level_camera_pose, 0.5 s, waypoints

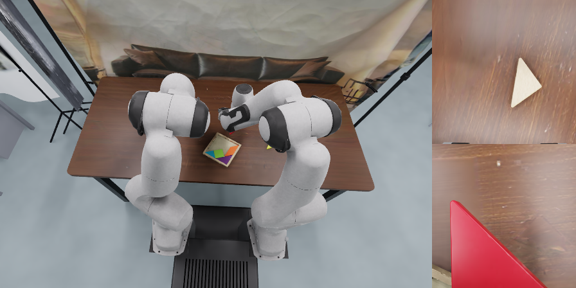R 136 1014 677, 0 100 4, 100 0 -10, 66. L -150 1018 716, 0 100 1, -21 -1 98, 41. Camera 1125, 2 88 48, 100 -2 0
R534753419500600504600500490066 L463755429500600501479499598041

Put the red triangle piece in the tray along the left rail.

R515751399502600509587503451062 L457756435500600501496499600043
